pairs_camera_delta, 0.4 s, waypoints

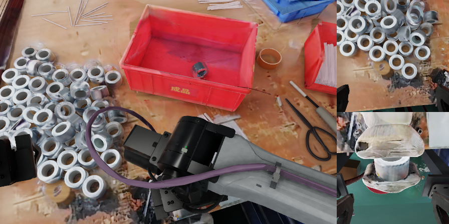R 39 185 476, 4 59 80, 97 -22 12, 82. L -282 80 401, -8 2 100, 98 -17 8, 90. Camera 702, 0 -47 -88

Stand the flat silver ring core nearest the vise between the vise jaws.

done
